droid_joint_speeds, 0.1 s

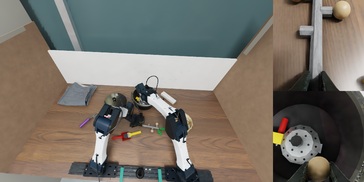R joints 32 127 112 -49 28 41, 490 -36 151, 58 -19 -79, -28 -96 3, 23. L joints -21 122 66 -21 47 73, 323 6 15, -10 -73 -67, -99 14 -1, 14. Camera -84 45 882, 67 1 -74, 5 -100 2

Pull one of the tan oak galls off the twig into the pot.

[-0.02, 0.06, 0.07, 0.01, -0.06, -0.02, 0.90, 0.01, 0.00, 0.00, -0.01, 0.00, 0.02, 1.00]
